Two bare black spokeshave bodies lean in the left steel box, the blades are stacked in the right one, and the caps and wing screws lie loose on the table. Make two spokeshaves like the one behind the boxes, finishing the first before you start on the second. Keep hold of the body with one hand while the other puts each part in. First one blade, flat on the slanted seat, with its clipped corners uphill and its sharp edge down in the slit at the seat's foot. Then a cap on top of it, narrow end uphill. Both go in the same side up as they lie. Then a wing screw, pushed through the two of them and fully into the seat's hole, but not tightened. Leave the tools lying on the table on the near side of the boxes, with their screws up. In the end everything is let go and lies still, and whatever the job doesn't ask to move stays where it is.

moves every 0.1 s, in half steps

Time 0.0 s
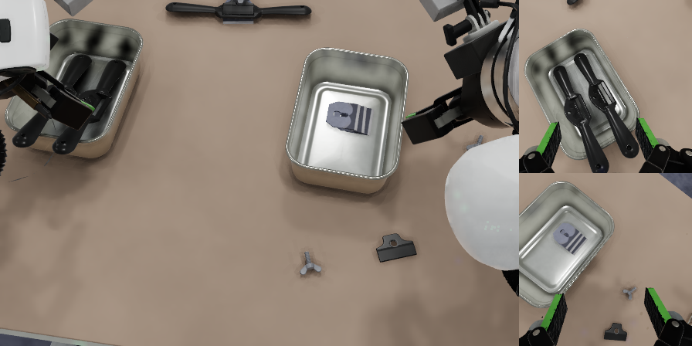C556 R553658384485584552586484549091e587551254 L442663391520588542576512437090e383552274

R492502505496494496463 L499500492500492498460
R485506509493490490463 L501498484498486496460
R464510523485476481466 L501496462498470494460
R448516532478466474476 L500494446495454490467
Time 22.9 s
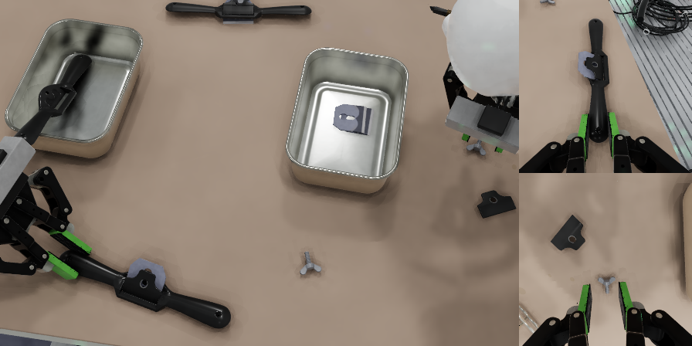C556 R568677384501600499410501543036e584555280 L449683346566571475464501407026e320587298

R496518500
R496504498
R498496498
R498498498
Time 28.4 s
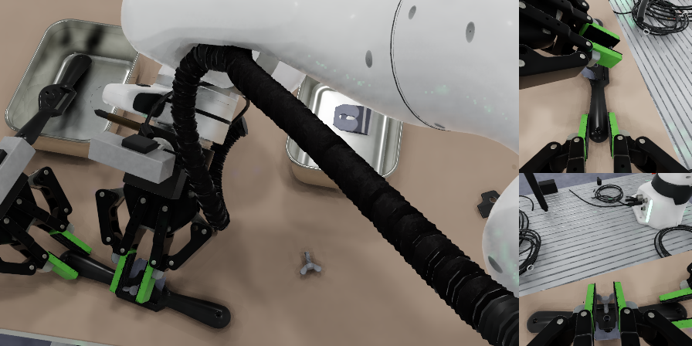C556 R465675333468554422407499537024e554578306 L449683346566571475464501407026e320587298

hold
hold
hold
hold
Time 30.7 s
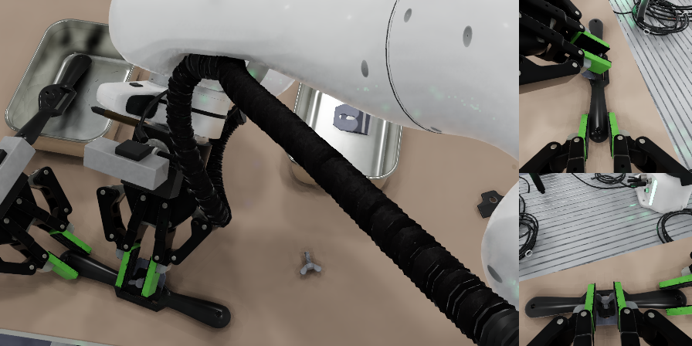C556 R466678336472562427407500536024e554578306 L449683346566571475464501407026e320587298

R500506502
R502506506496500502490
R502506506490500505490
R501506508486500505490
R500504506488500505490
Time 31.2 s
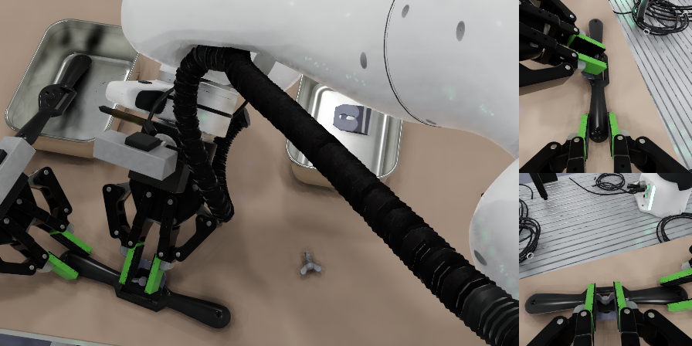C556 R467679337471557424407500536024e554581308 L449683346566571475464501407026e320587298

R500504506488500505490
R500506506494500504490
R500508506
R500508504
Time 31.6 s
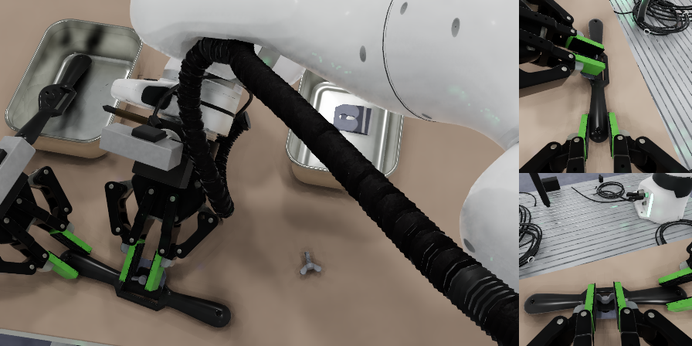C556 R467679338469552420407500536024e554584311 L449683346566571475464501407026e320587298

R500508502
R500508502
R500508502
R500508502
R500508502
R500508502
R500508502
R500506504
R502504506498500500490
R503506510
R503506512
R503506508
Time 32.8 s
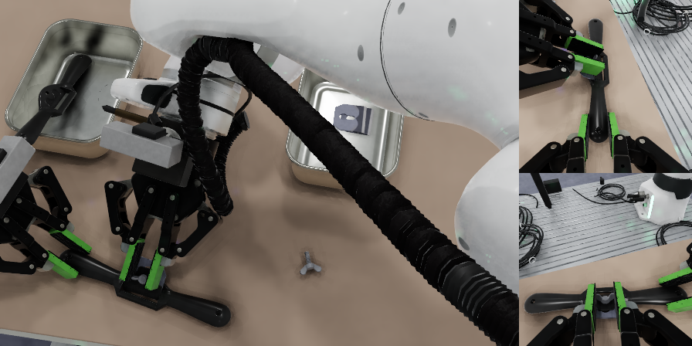C556 R467679338470551419406500535024e553585312 L449683346566571475464501407026e320587298

R500506504
R500504500
R500500498
R500502498502500500514
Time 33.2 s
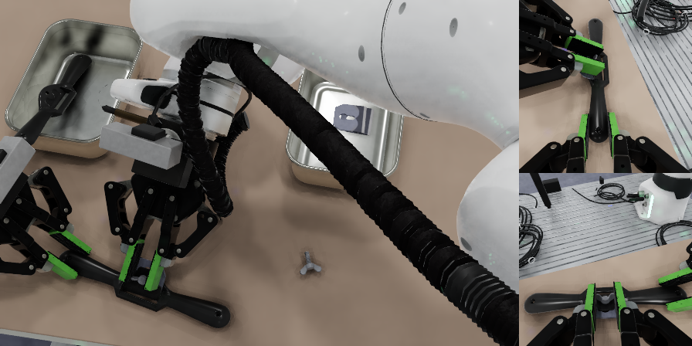C556 R467678338470551420406500535024e554584312 L449683346565571475464500407026e320587298

R500502500502500500512
R498486496502500500512 L502500502500500500518
R495468488500500500505 L502500504500500500518
R508450497503506490518 L493488509500500500518
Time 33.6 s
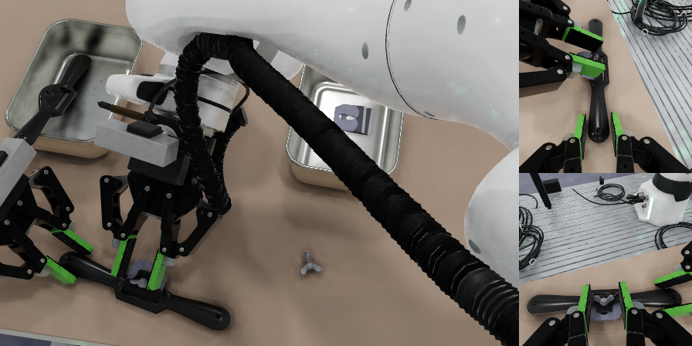C556 R466676337470552420406500535036e554583311 L449683345565571474463500407034e320587298

R521446511507510481518 L481478511500498500510
R551464544514520465516 L467462518496490506500
R571484567517530453507 L460456523495482514500
R587494588522538448500 L468460528494470523500
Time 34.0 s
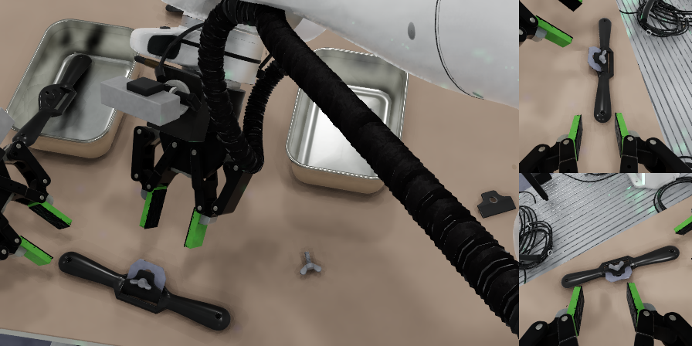C556 R478669349474569432418522554054e559574304 L442676350563575479473495404044e320584288

R591490592526542446500 L476470530492460527500e535450451
R591486594530548448500 L484476531492448531500e551440452
R589486590529550452500 L484476533492440531500
R593492592531552458500 L482478535496436530500
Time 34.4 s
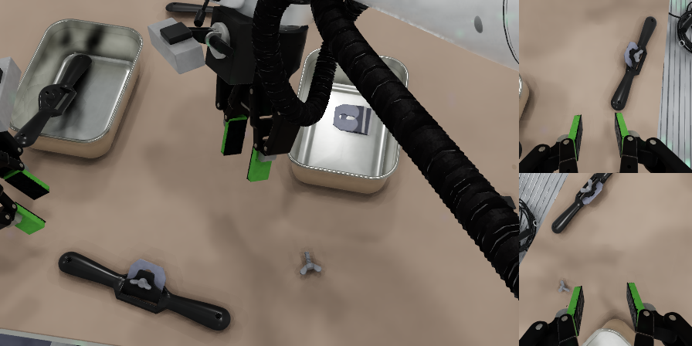C556 R495666368482587454450532580054e562568299 L439671356553585493508487401044e328574279

R593490594531554462500 L484478535498436526500
R591490592534558467500 L482476535500434522500
R589488590536558469500 L483476537501432518500
R576500577532548478500 L483476537507432516500
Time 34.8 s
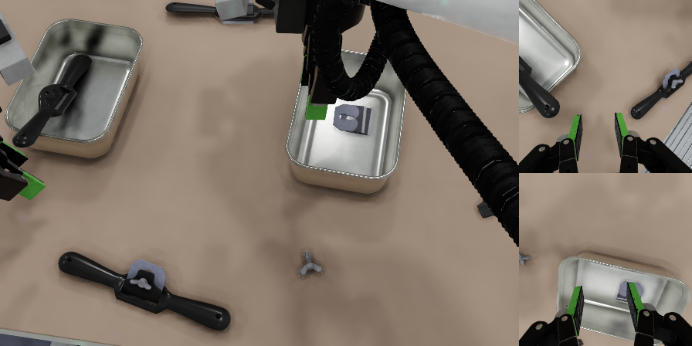C556 R517664391494599487500513599054e566564294 L436665365535592516561491421044e346562267

R561510562527540484500 L482476535509432513500
R541530539517528491500 L482476535513432509500
R528542524512518493500 L481474537516432505500
R507546508504508498500 L485482537518438501500
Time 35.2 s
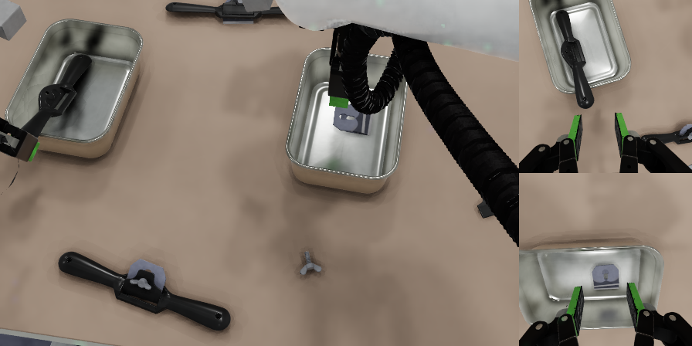C556 R526670399500600499519501598054e567564294 L432660373517591537592499460044e362558257

R502542506 L488490535516446499500
R500520500 L494506529510468499500
L500514522506486502500
R500496498 L501510512504494500500
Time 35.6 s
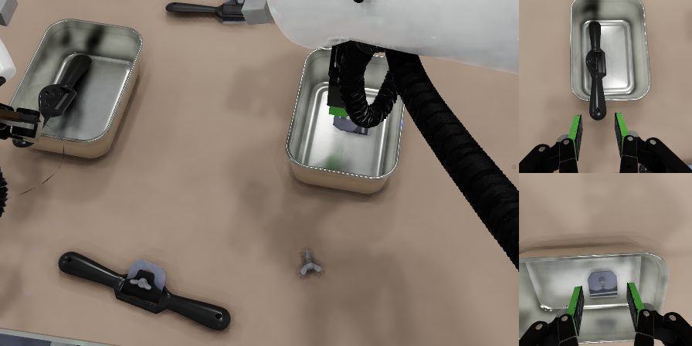C556 R526674400500600500519500598054e566565295 L431661377509589545598501480044e373556256

R500498496 L500500506
hold
hold
hold
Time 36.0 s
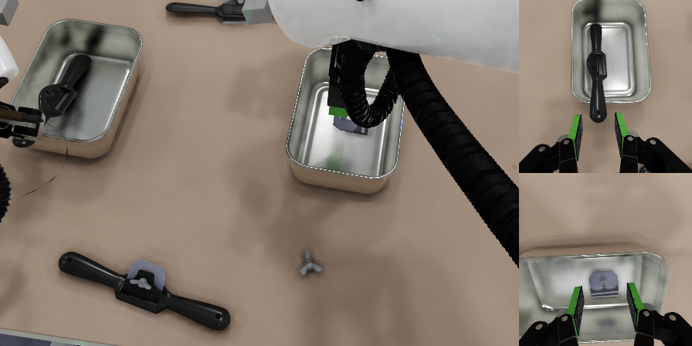C556 R526674400500600499519501598054e566565295 L431661378508588546598501481044e375555256

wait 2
R500514500 L500512506
R500526498502498500500 L501526512
R500544500502496500500 L505540520
R500550500502496500500 L508542524
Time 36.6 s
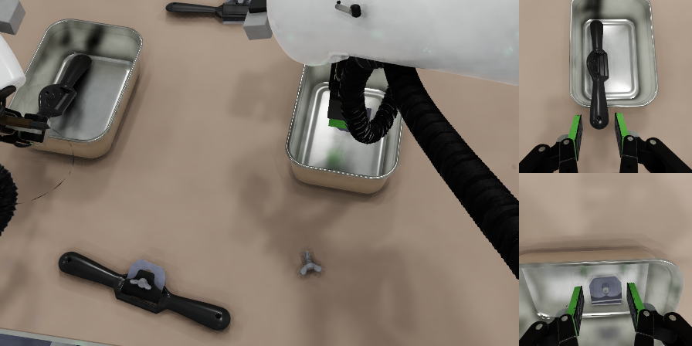C556 R526680399500600499518500598054e565566296 L431667380508588546598501481044e379554261

R500538502 L505528520
R498522502 L503516514
R498506500 L503504508
L502502504
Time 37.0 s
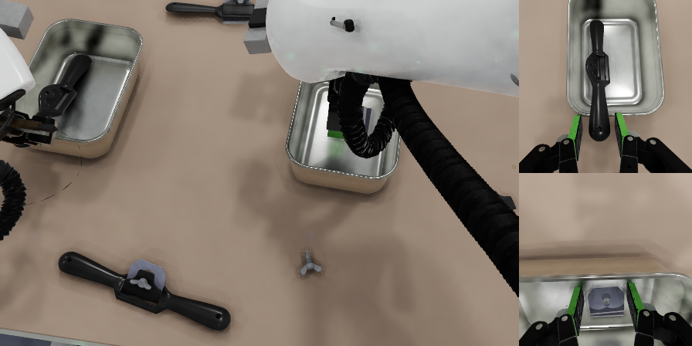C556 R526684399500600500517500599054e564567297 L432670382508588546598501481044e383553266

R500502502500500500471 L502500504500500498464
R498502502500500500471 L502500502500500498464
R498502502500500500473 L502500502500500498468
R498502502500500500482 L502502500498502500477
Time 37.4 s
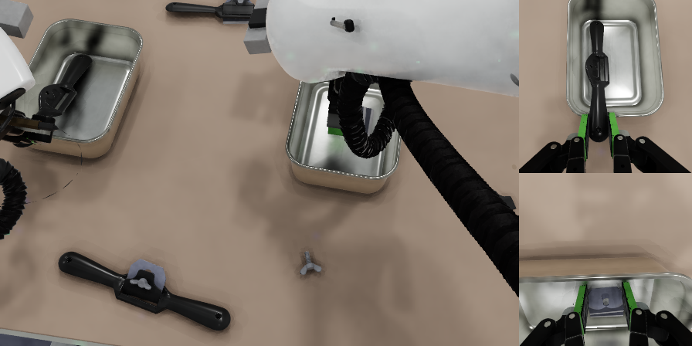C556 R526684399500600500517500599043e564567297 L432670382508588547598501481026e383553266

R500488502500500500482 L502492498506500498482
R500474502500500500482 L500482496512500497482
R500438500 L497464490524502496482
R502412496 L495454486530502496490
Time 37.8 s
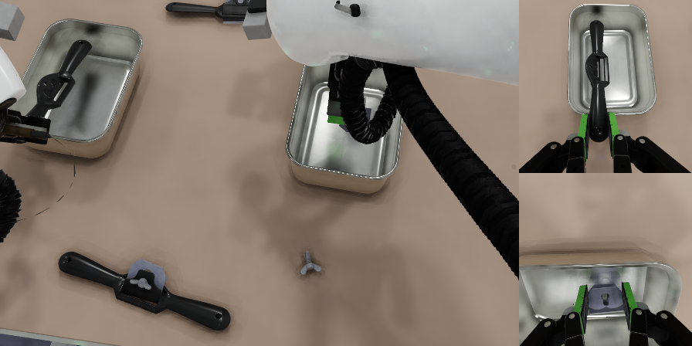C556 R526676399499600500517500599043e566565295 L432665381511582555598500480026e384554260

R487420481508516499490 L505460482526510496490
R469448466516532499490 L511474479516520499490
R450482447524544498490 L524488478502534502490e431496513
R444492442528552502490 L528498476494542506490
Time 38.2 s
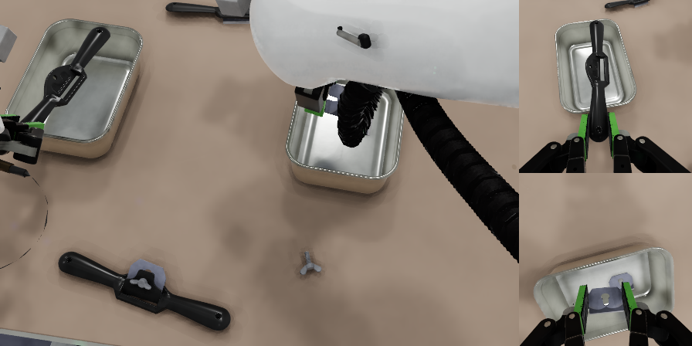C556 R519666394500600510537491592043e569560286 L435661377520577561594503466026e383556252

R450494445528552504490 L536510473486550507490
R452496447527548506490 L538512475486554507490
R455494453525546508490 L544518471486564503490e352528595
R455492455525544510490 L550520464486570499490e349546607
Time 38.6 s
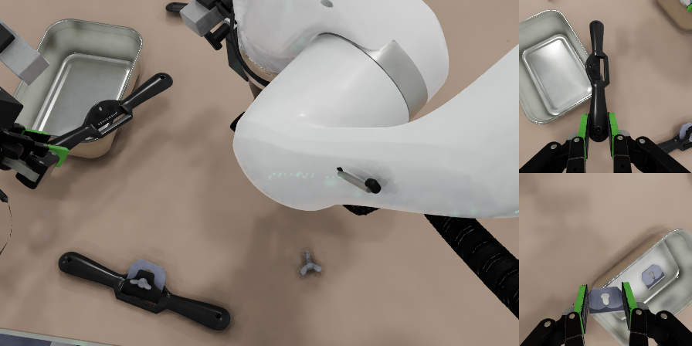C556 R506665381502595530572478566043e572556277 L443664371537583543573503431026e355558269

R457492455525542512490 L551522462490576495490e352564615
R457492457525540514490 L555526460491580491490e360582622
R457494455523538514490 L553528462497576484490e377596623
R457494457523538516490 L550524466499570482490e396608614
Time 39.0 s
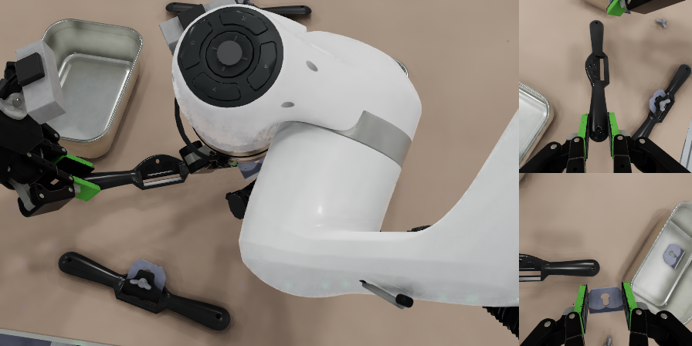C556 R498664373502590543588478541043e573555272 L453668364555581518534498406026e333570288

R455492457525540518490 L538520477503554482490
R455492455526540520490 L529518484505542484490
R455498457526536520490 L525532486505532484490
R457506461526534522490 L523544486503528486490
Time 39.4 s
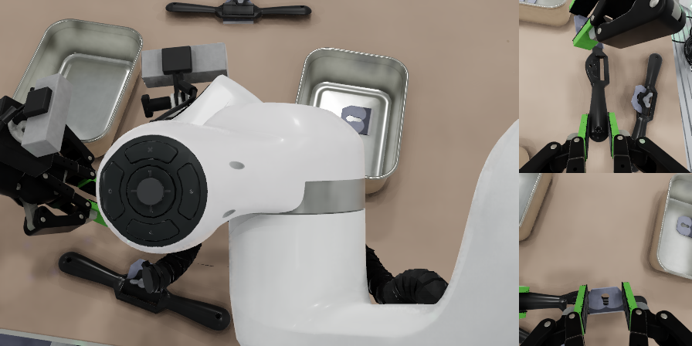C556 R487663364504582557599488511043e571554270 L459673358567574499500499400026e321588304

R468520476519526519490 L512546497503516492490
R477528488513518513490 L506542502
R486532501509512507490 L502528504
R488536503508508505490 L502518502
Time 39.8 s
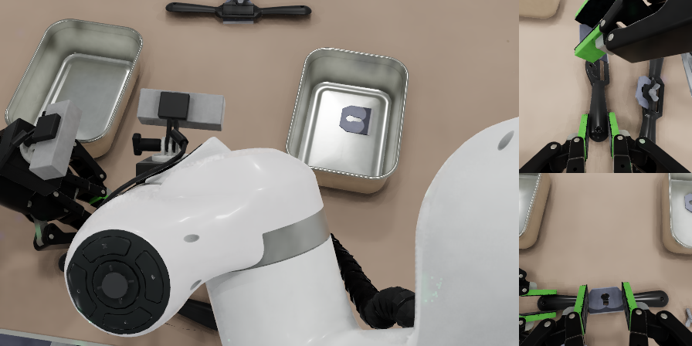C556 R482670360505576565600498494043e566556271 L461682358570572495493500400026e322592311

R494536506504504504490 L502506502
R499532510 L498504502
R499514508
R498502504 Le494508500
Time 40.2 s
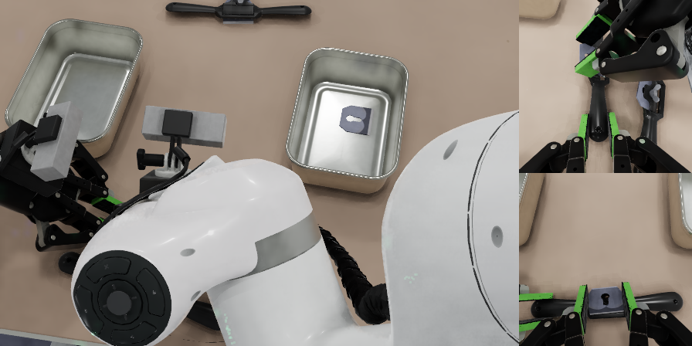C556 R482676361505576565600500493043e562558273 L461683358570571496493500400026e322593312

R498494500 Le494508500
R500496500
hold
hold
hold
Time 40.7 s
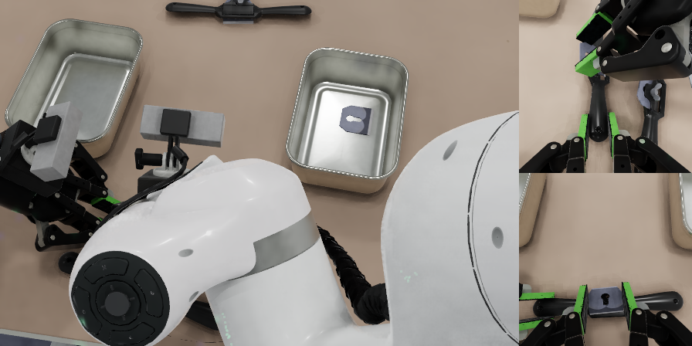C556 R481675361504576565600500493043e562558273 L461683358570571496494500400026e322594312

hold
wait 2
R502506500500502500490
R506512500500506500490
R504514504
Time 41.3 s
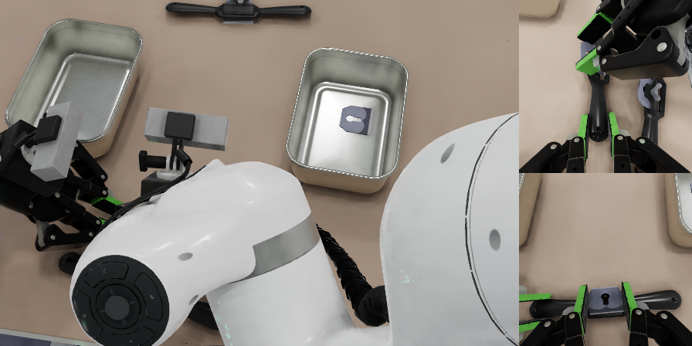C556 R482676361506575565600500491043e562558273 L461683358570571496493500400026e322594312

R499514508
R497510510
R497512508
R496510506
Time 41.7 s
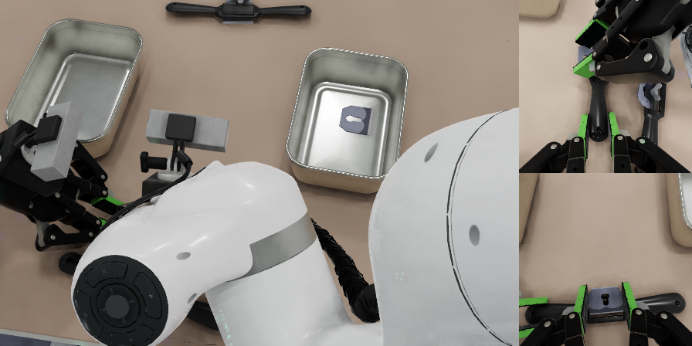C556 R482678362506575565600500491043e560559274 L461683358570571496493500400026e322594312

R498510506
R498508504
R498506502
R498504500
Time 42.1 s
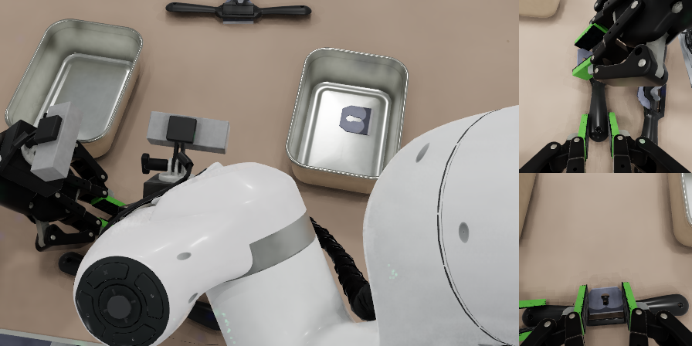C556 R482679362506575565600500491043e559559275 L461683358570571495493500400026e322594312

hold
hold
hold
R498502500500500500514
R498502502500500500509
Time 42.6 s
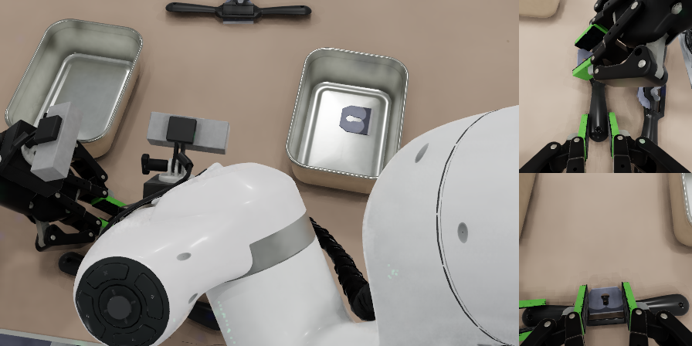C556 R482679362506575565600500491046e560559275 L461683358570571495493500400026e322594312

R498486496500500500509
R499470490
R523452484494498498500
R545448483488496497500
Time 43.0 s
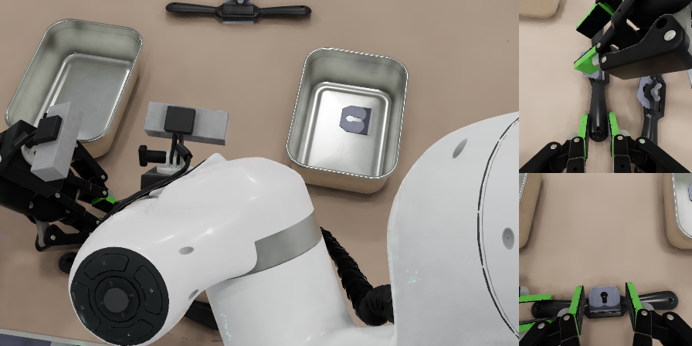C556 R484673361506577564600499492052e565557272 L461683358570571495493500400026e322594312

R590466496478492496500
R619488505471488494500
R641498512466486494500
R641492510466484494500
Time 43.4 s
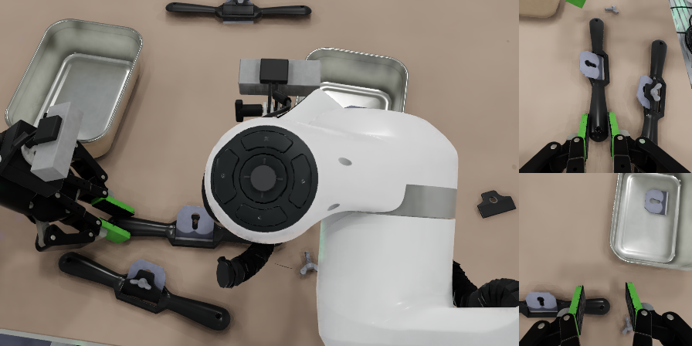C556 R506670363505586551600494499052e579553267 L461683358570571495493500400026e322594312

R639488506466482496500
R637492508466482498500
R639492510466482498500
R637490510466482498500
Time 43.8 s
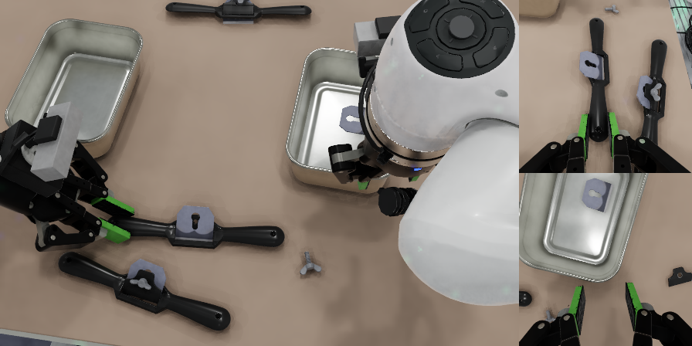C556 R536668365503596529599492513052e595552261 L461683358570571495493500400026e322594312

R633490508466482500500
R631490511466482502500
R605506510472484502500
R579520508478488504500
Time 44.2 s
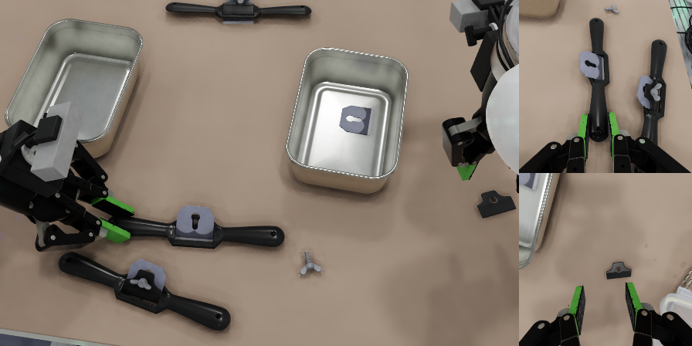C556 R566667368501600506596498527052e601553261 L461683358570571495493500400026e322594312

R542542505486492501500
R526550504492496503500
R506546502
R500542500
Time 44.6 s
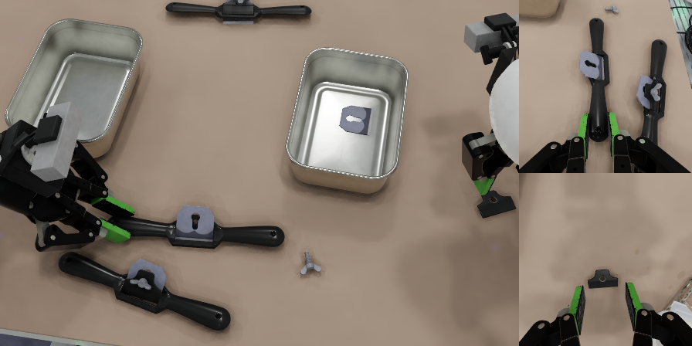C556 R571676369501600501596499529052e596553267 L461683358570571495493500400026e322594312

R496522498
R498508498
hold
hold
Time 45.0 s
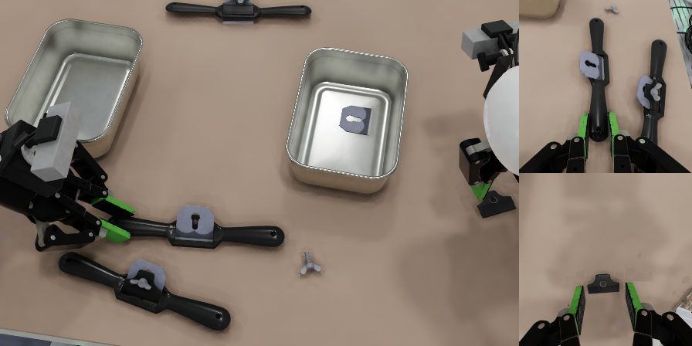C556 R571678369500600501596499529052e595553268 L461683358570571495493500400026e322594312

hold
hold
hold
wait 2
R498510500
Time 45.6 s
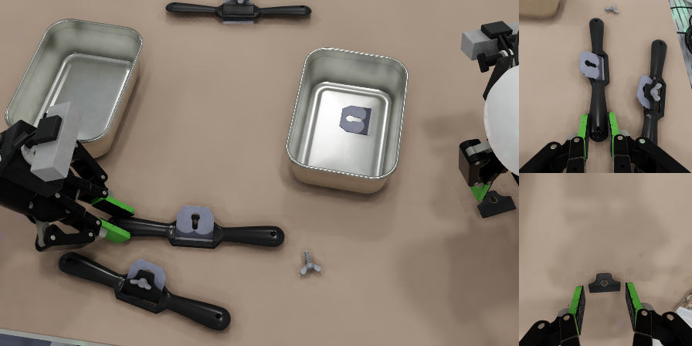C556 R571678368500600501595500530052e595553268 L461683358570571495493500400026e322594312

R498520500
R498532504
R500534504
R500524504
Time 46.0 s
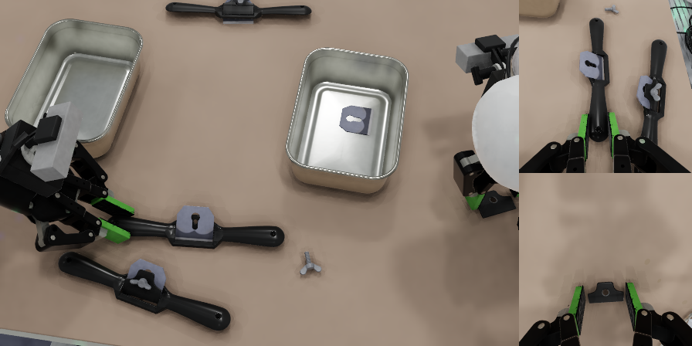C556 R571684368500600500595500530052e592553271 L461683358570571495493500400026e322594312

R500514502
R500506502
R500506502
R500504502500498498474
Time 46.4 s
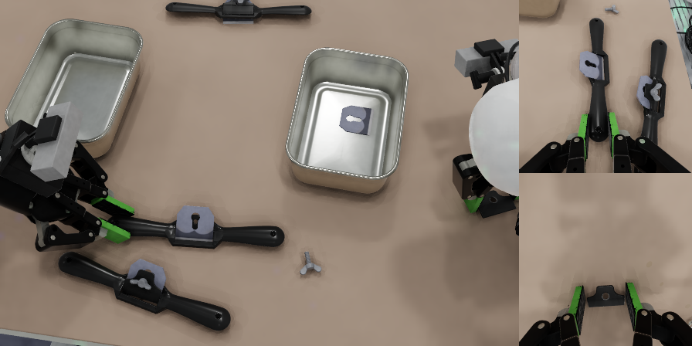C556 R571685368500600500595500530050e591553272 L461683358570571495493500400026e322594312

R500504502500498498474
R500502502500500498476
R500504500500500500482
R500490500500500500482
R500474500500500500482
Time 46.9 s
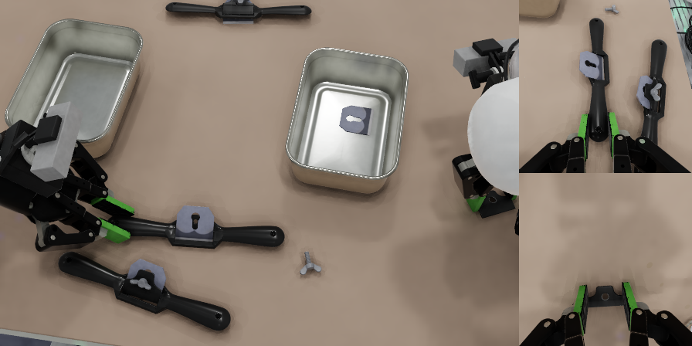C556 R570684369500600500595500531043e591553271 L461683358570571495493500400026e322594312

R492446499502502500490
R488428497
R470434494508504497490
R455448493512506497490
